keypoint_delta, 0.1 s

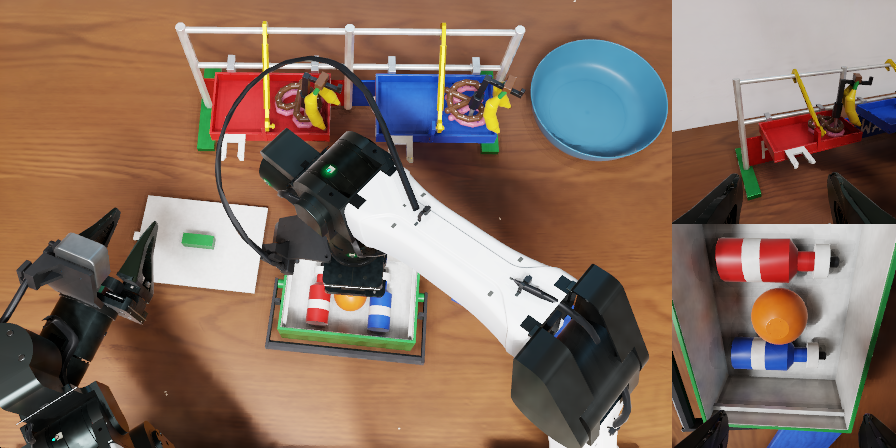R 27 773 219, 10 99 -4, 11 3 99, 59. L -223 662 231, 36 3 93, 93 0 -36, 41. Camera 901, -1 94 33, 100 1 0

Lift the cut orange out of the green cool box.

R480519494513499507513497497 L500500500504500498496500502
